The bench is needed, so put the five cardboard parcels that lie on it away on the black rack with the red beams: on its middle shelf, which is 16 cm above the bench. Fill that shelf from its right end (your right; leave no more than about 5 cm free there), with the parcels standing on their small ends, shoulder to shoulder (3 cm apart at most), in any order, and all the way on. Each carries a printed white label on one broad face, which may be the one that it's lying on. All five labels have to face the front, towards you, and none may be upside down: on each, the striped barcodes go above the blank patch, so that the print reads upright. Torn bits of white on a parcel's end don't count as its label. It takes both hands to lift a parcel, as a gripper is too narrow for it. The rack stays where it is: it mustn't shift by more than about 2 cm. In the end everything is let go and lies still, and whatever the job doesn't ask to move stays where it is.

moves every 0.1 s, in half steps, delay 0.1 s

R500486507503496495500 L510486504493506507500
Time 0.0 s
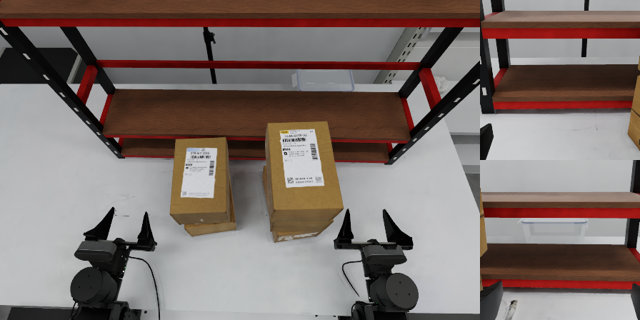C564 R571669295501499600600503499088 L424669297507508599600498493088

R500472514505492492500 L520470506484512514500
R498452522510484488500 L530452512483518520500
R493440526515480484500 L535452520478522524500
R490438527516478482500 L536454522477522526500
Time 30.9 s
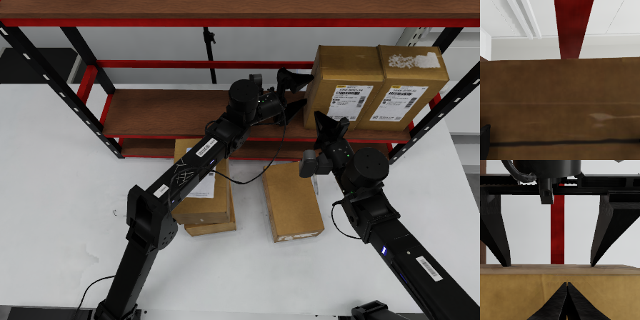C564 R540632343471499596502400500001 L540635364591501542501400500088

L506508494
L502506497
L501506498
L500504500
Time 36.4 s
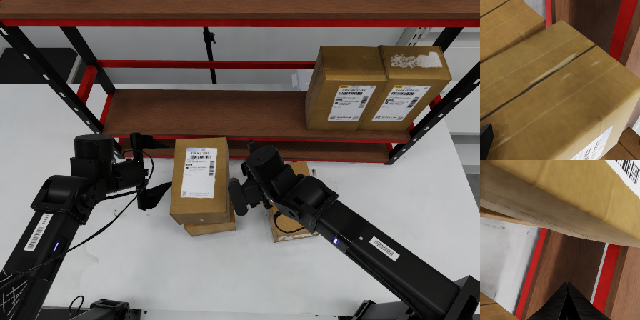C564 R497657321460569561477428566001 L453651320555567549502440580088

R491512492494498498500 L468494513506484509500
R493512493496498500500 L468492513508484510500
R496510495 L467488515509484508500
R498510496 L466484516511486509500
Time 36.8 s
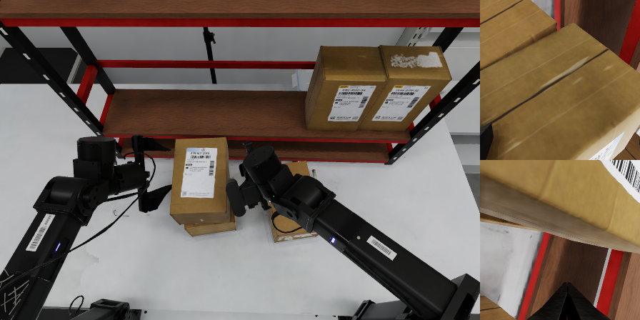C564 R496658321460570560477429567001 L453653319554569548501442581088

R496512495 L468484517511486509500
R496512495 L468486517511486509500
R497510498 L475488513507490507500
R497508498 L485492509505494503500
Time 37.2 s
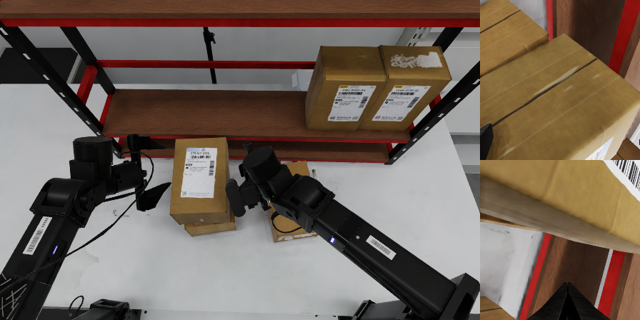C564 R496658321460570560477430567001 L450652320550568553500439579088

R499504497 L491496504
L494498501
hold
hold
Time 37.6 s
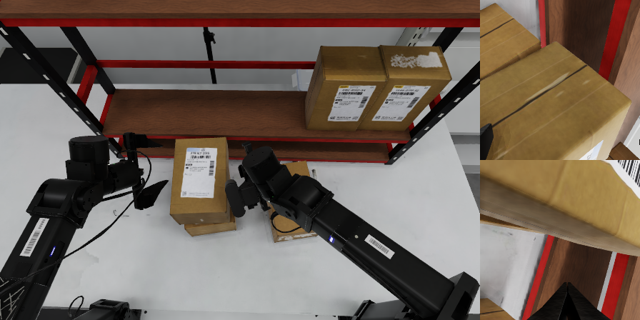C564 R496659321460571559476430568001 L449651321549568555499438578088

hold
R489506491495498497500 L496528488491496504500
R477510483489496495500 L493556474481492504500
R481508486490498496500 L493550477483492504500
R482510491492500497500 L512538481485494502500
R478514493494500498500 L530534483487496501500
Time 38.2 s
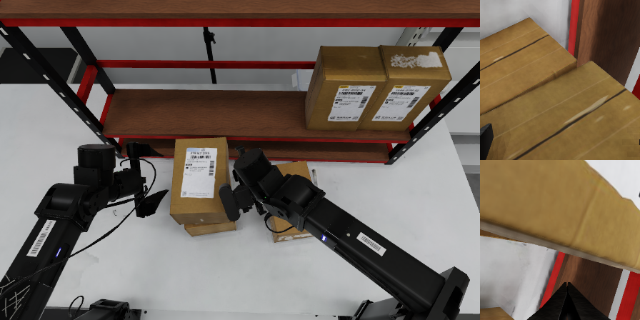C564 R493661318461575554472435571001 L448659318545574550498445583088

R468508494 L539522487489500498500
R459496493498498503500 L539506494496502495500
R455484493500494512500 L543492496499506490500
R449480487499488516500 L544488494500510486500
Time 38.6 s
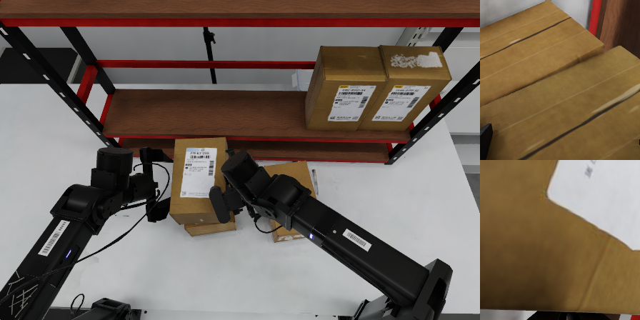C564 R488663316462577551471437572001 L454662316545576547498449586088

R430474480499482523500 L556482490500518481500
R414468472500476531500 L571476485502524475500
R407458467499474535500 L578466481502528471500
R398450464500470538500 L586458481502532466500
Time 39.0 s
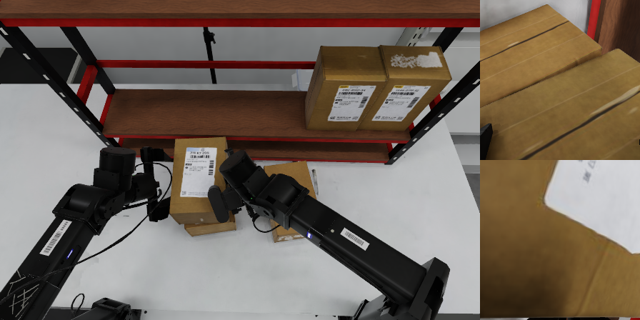C564 R488663317463577552471438573001 L454662316543577548497448586088

R401436466503470540505 L590446481505532465500
R404424465504470543505 L594434479507534462500
R419406463510472544505 L607416477516540460500
R434390463516472546505 L619398476524546458500
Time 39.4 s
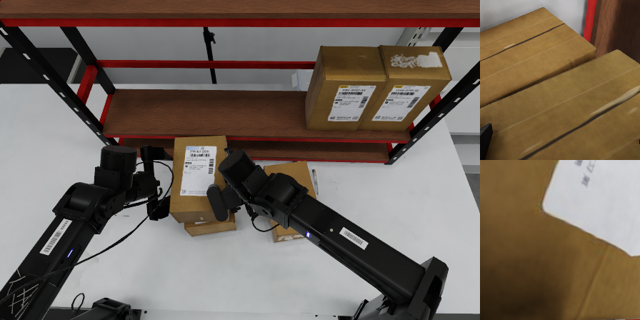C564 R488662317463576553472436572000 L454661317541577549497447585088

R427402461513470544505 L613410474521544459500
R426406467516470543505 L611414478527546460500
R431406471520470543505 L614410480537550464500
R438396478524472544505 L623400485547556463500
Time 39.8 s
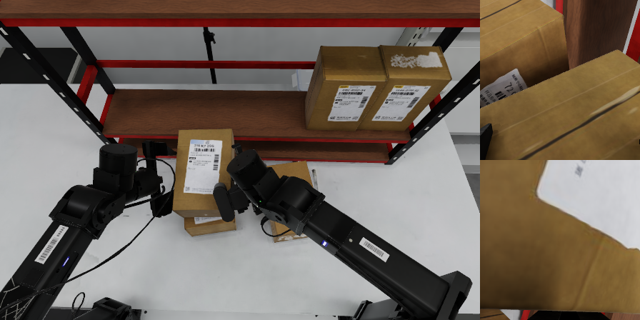C564 R492655317463572559475431568000 L458655318544571554499440580088

R439394485526470545505 L621398489550558465500
R437400491527470543505 L620404490550560465500
R438404497530468543505 L621408489549560467500
R442404501531468541505 L623408488551564468500
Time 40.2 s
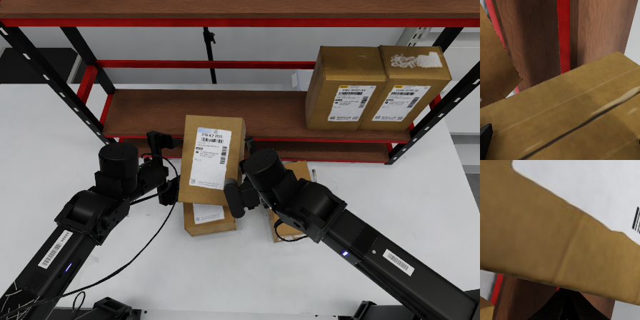C564 R498645321462560571480420557000 L464645325551553568505419559088

R445404505533468537505 L626406487550566470500
R445404508536466537505 L627406486550570473500
R447406509537466535505 L629408479550574473500
R447406514538466533505 L628408477551576475500
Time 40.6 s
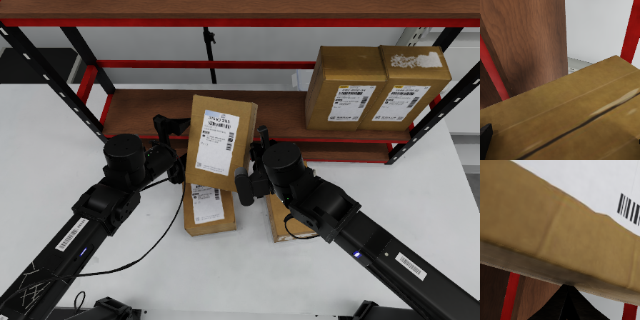C564 R503637328462545581486411543000 L470637335557532576505407536088

R447406516539464532505 L626410476552576478500
R440416505532462527505 L617422460544574483500
R433430491526460526505 L609438443535570486500
R428444483521458523505 L601452434527568491500
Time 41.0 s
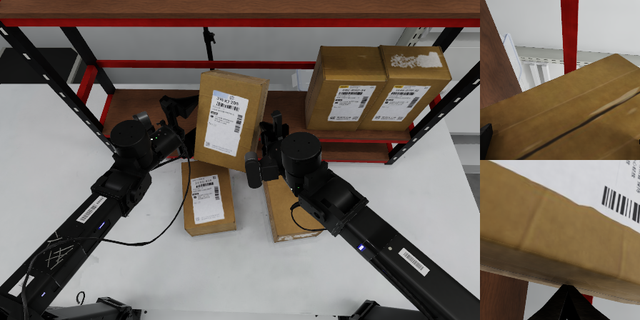C564 R508629336463529588491404528000 L475629346564512576503401513088

R427450480518458521505 L600460431521566492500
R427452477517458518505 L600462428520566494500
R427452477517458518505 L598464427520564494500
R427454477517460518505 L598464427521564497500
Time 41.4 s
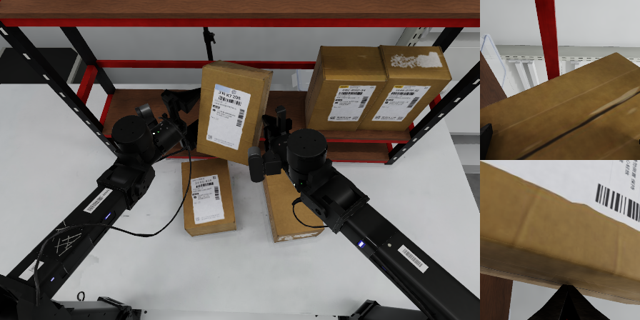C564 R509627339463524590493403523000 L476627349566505575502400505088

R425456476517460518505 L597466424519564496500
R424458471514458516505 L594470418515564498500
R423460468512458515505 L594474415513562499500
R423462465510458514505 L593474412513562499500
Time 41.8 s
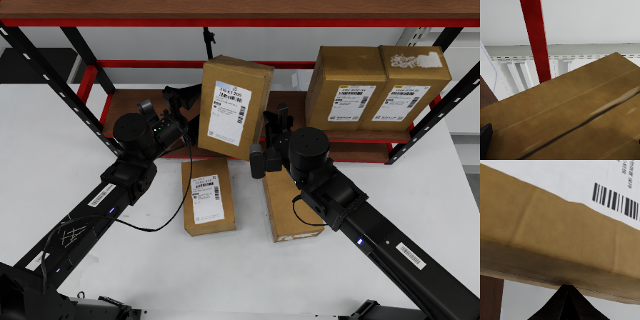C564 R510627340463521590494402520000 L477626351567501574501400501088

R423462465510458514505 L593476412511562497500
R423462465510458514505 L593476412511562497500
R423462465510458514505 L593476412511562497500
R423462465510458514505 L593476412511562497500
R423462465510458514505 L593474412511562497500
R431456482518460516505 L601468426523566498500
R437450498527462517505 L607464442534570498500
R443450516533464519505 L612468450545574500500
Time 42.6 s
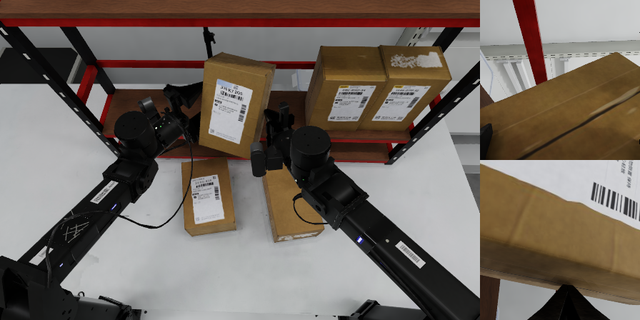C564 R511626342463518591495402517000 L478625353568498573501400496088

R444454521536464518505 L614476451552574504500
R446464525535464515505 L610490449556574509500
R445470524535464512505 L604502447556572512500
R438480515531462510505 L596516445553570517500
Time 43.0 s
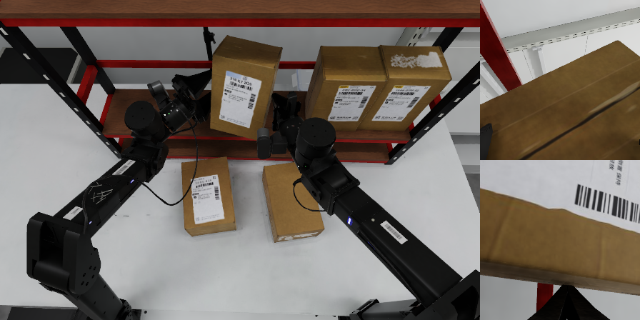C564 R515626353467506594498400506000 L482623361574483565500403476088

R432486507528462508505 L589524445549566519500
R425490495525460506505 L583528443537562521500
R420492488520458506505 L577532445528558520500
R416492476517456503505 L573530440517550518500
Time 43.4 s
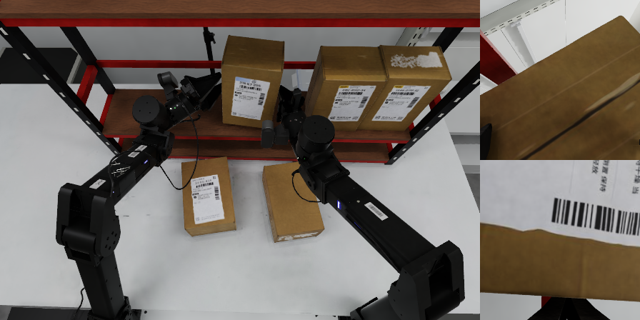C564 R520632363472496596501400496000 L486628367586476545500412453088

R410492470513456501505 L570528438511544516500
R408500466507456500505 L567532438506540513500
R406510465504454498505 L566540440501538513500
R415514470501458498505 L561540444498536511500
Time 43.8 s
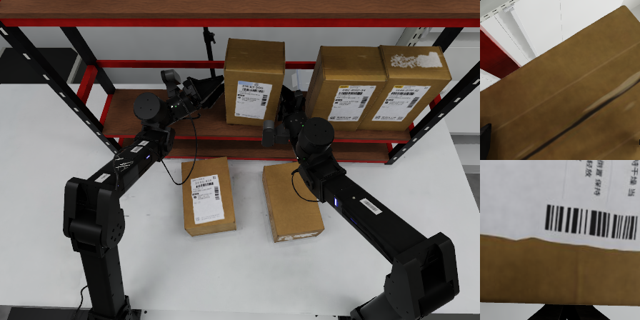C564 R521633364473493596502400493000 L487630367589477539500415448088

R423516473499462497505 L555540450495532511500
R446512480499470497500 L541536462495526508500
R470510491499480497500 L526530474495518508500
R495508497498490499500 L513526482494514506500
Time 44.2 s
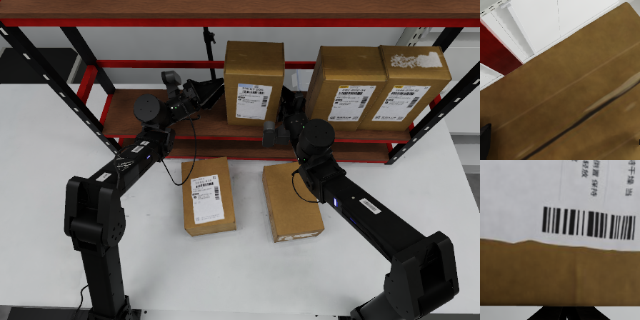C564 R521633364472491596502400492001 L487631366590476537500415447088

R519506503498502499500 L502524494494508506500
R526498478 L503520499495506504500
R528488449 L506518502496506502500
R524476432 L510516504496506502500
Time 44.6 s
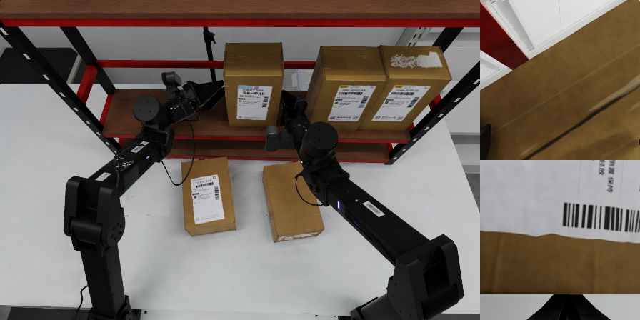C564 R522635361470494595501400494001 L487632365591478535499415448088

R517476428 L514516504496506502500
R513484442 L515516502496506502500
R513486454 L543518496496506502500
R513490464 L565518491495508504500
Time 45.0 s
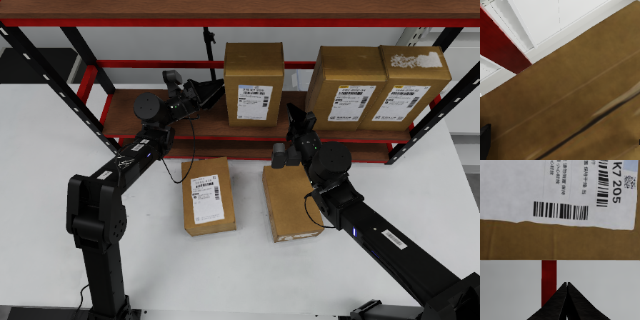C564 R524631348469492595502400493001 L488632366591478534499415447088

R512490474 L564518488495508504500
R509492489 L561520486495510504500
R509496496 L552520493496508502500
R508496498 L548518495496506502500
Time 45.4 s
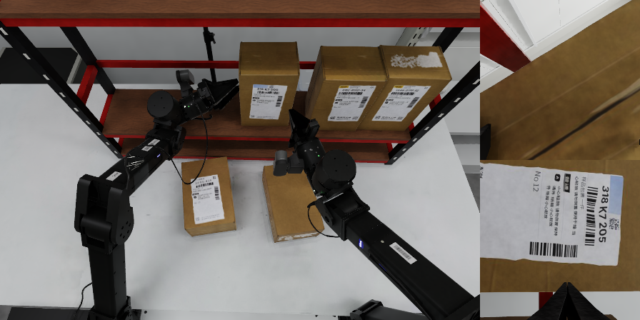C564 R525630344469492595502400493001 L495632366592478534499415448088

R507494500 L535520494496506502500
R507494500 L531520491498506503500
R507494500 L530518493498506503500
R506494499 L535518494495506504500
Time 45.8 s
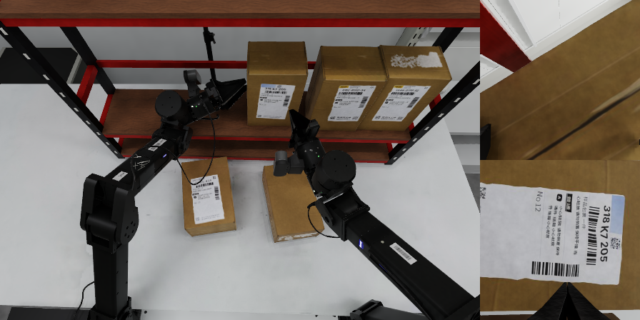C564 R525631344470493595502400493001 L500632366591478534499415448088

R504496500 L534518491495506504500
L531520491498506503500
L531520491498506503500
L530520493496506502500
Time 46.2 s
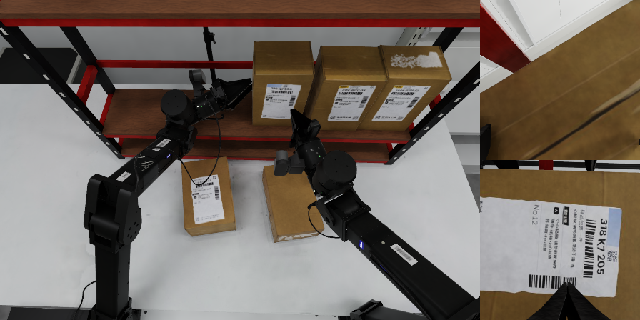C564 R526630344471492595502400493001 L504632366591478534499415448088

L524520492496508502500
L519520493496508502500
L517518492496508502500
L515518491495506504500
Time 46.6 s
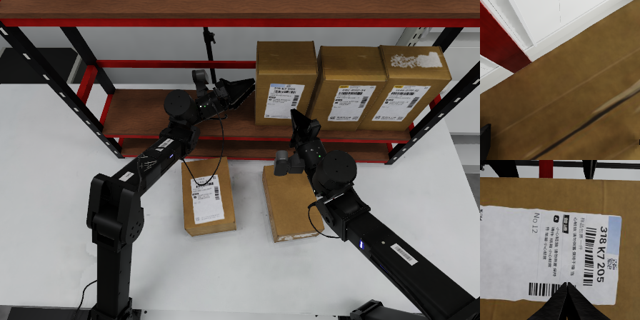C564 R526630344471492595502400493001 L505632366591478534499415448088

L515518491495506504500
L515518491495506504500
L511514493498506503500
L509512494
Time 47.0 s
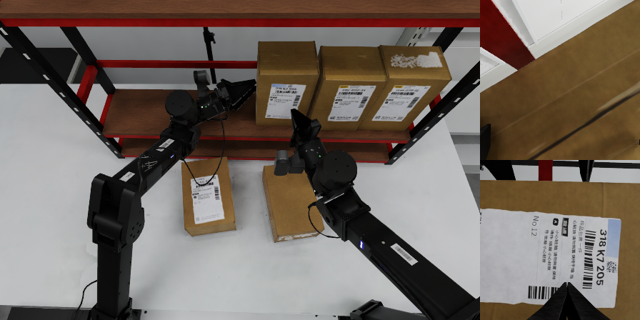C564 R526630344471492595502400492001 L506633366592479534499414449088

L506508494
L504504498
hold
hold
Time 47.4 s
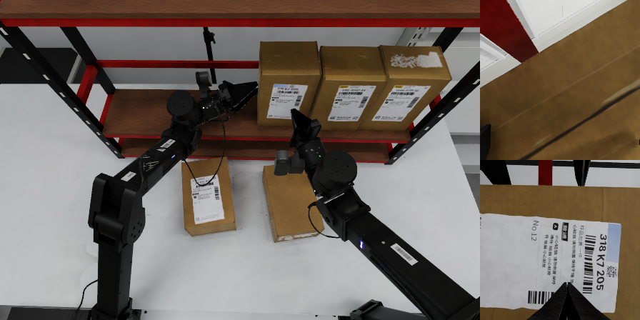C564 R526630344471492595502400492001 L507635365593480532499414450088

hold
hold
R502504497498498499500 L483498501502498501500
R505508496 L466496502503498502500
R516530486489490495500 L468494480510502514500
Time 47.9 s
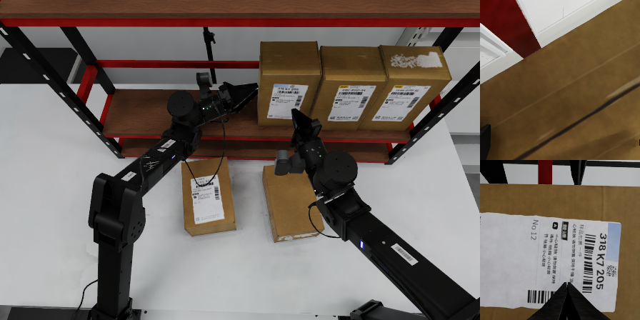C564 R527630344471492596502400492001 L507635364593481531499414450088

R524550477481484493500 L467494465516504524500
R530562471478480491500 L477496450521506530500
R527568468475478491500 L484496443526506530500
R515550476482482495500 L487496464520502520500
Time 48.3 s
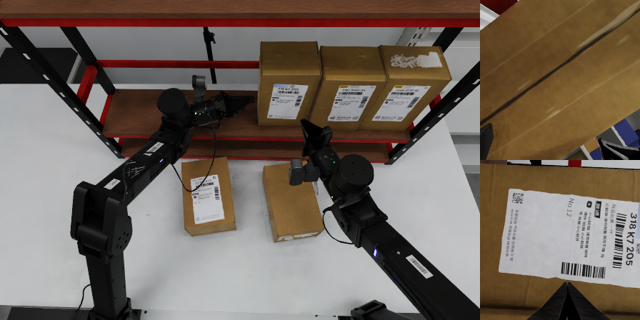C564 R533638340464503593497400502001 L504636355597494522508418443088

R514550474483482494500 L493502462519502522500
R522558469481480493500 L496510450522504528500
R518548476484486495500 L495502459519502522500
R514548474484484495500 L498508458521504523500
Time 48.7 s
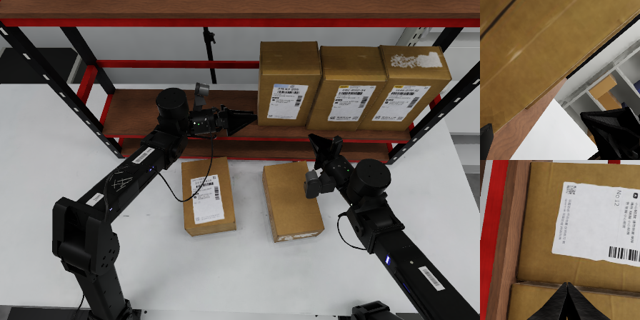C564 R539646336456514589493401512001 L504638345599507516516427434088

R520554468482482495500 L500524455521504527500
R514544474484486495500 L498518466517502522500
R513546472483484497500 L499522468518502523500
R518550468483482497500 L499536464521504530500
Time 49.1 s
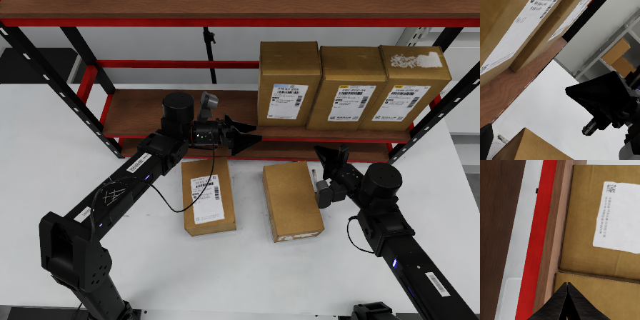C564 R543654332451523584489403520001 L506642335598520510520436426088

R512542474485486498500 L499526471518502523500
R508542472485486498500 L497534475518504523500
R515548469485484498500 L495544473521506530500
R510540473487486499500 L494534480517504525500
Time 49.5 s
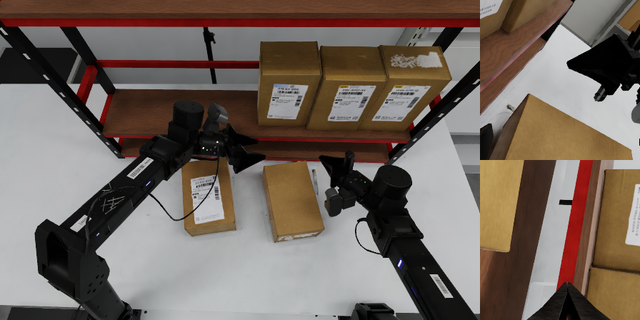C564 R548661328446531578485405527001 L508650327594534505524446419088

R505540473487486501500 L494536480517506525500
R508546469486484500500 L493542477521508530500
R504538474486488500500 L493532484517506522500
R499538471486486500500 L489534484517506525500
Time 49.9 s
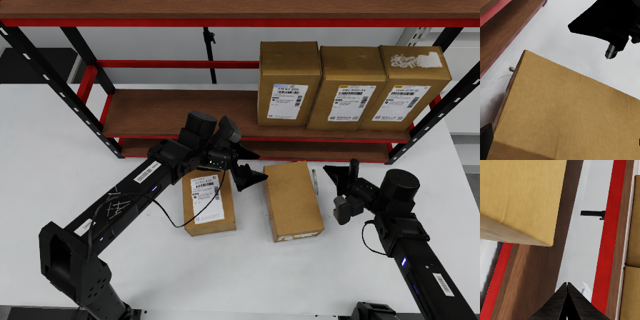C564 R551668324441537572482407533001 L509659320587549500525456414088

R500542467485486502500 L488544481520508532500
R498534473488488504500 L490532486516506524500
R493532474488488504500 L490530489514506523500
R491532473488488504500 L490532494515506526500
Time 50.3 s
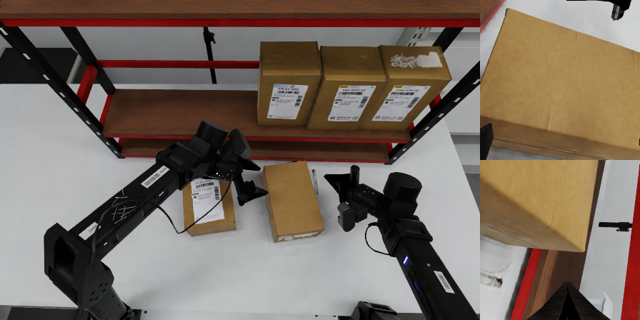C564 R552673321438541567480409537001 L509666314579562498524467409088

R492534471486490503500 L492536490513508525500
R492528476488490504500 L493532493511506521500
R492524479491492504500 L490526501510502518500
R491522480491492504500 L493520503509500515500
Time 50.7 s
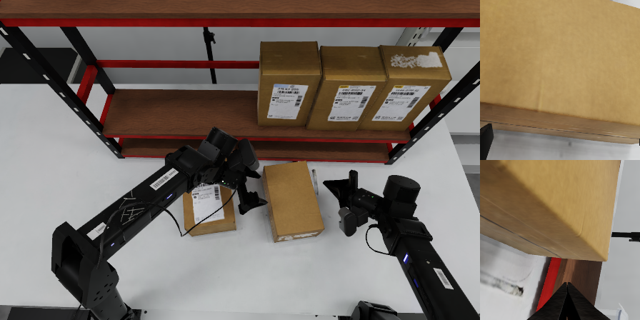C564 R552677318435544562479411541001 L509672310570572496521474406088

R490518482492492505500 L494514506509500513500
R491514485492494505500 L493512507508500510500
R491514485492494505500 L493512507508500510500
R492514483492494505500 L493512507508500510500
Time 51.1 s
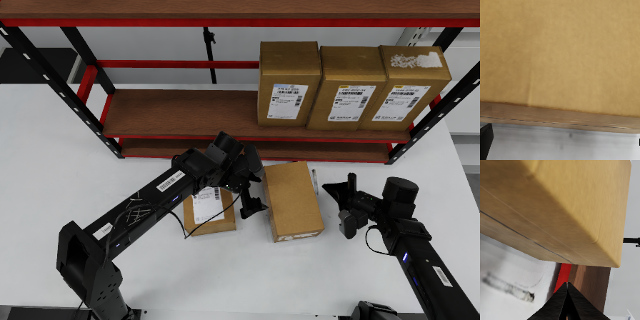C564 R552680316434545560478412542001 L509675308565576496519478404088

R492516483492494505500 L492512505505500510500
R492512486495494504500 L492506509506498506500
R493508489495496504500 L493502512505496503500
R492504490495496504500 L491498514505494503500
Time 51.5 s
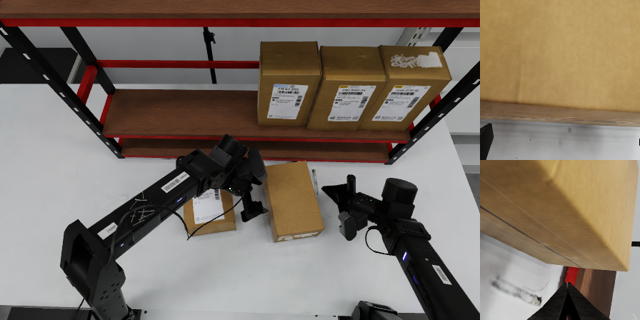C564 R552681315433546558477413543001 L509678307561579495518480404088

R492504490495496504500 L493496515506494502500
R492504490495496504500 L491496514504496500500
R492504490495496504500 L490496515504496500500
R494502494 L493496512
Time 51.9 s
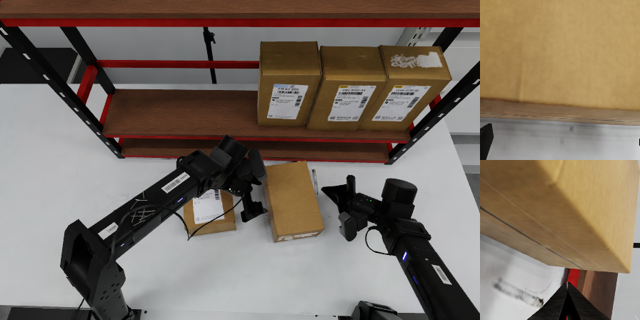C564 R551681315432546557478413544001 L509678308561579496519480404088

R496502495 L497494508
L500496504
hold
hold
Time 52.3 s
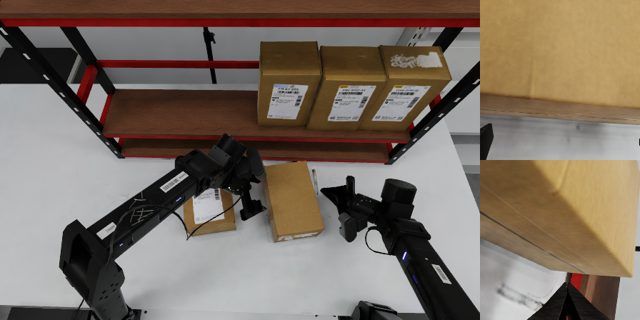C564 R551682314431546556478413545001 L508678309561579497520482404088

hold
R501498503497504512500 L497498498
R500496507492506524500 L493500496503500502500
R504494509487510532500 L492502495504502505500
R505492510487510536500 L493504493504502505500
R505492510485510538500 L493504489502504504500
